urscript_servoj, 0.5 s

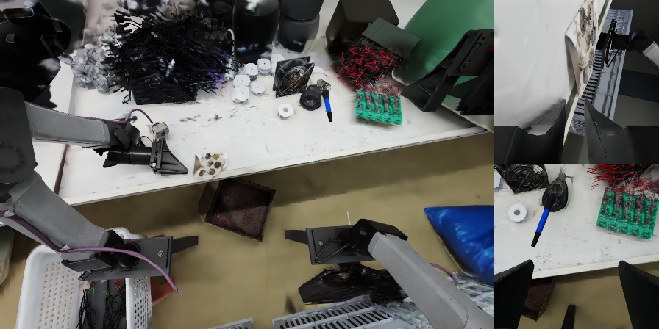R joints -17 57 75 -51 -13 -8, 270 -357 307, 85 -2 -53, -2 -100 0, 87. L joints 6 119 51 -39 72 19, 239 174 16, 0 -95 -30, -4 -30 95, 18. Camera 56 -4 551, 33 -4 -94, -6 -100 2
servoj([-0.3008, 0.9873, 1.3048, -0.8908, -0.2345, -0.1474]) # right
rq_move(0) # right
servoj([0.0965, 2.0808, 0.8977, -0.6751, 1.2488, 0.3377]) # left
rq_move(202) # left

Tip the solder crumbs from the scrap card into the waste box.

servoj([0.0750, 2.0583, 0.8790, -0.6411, 1.2133, 0.2652]) # left
rq_move(201) # left
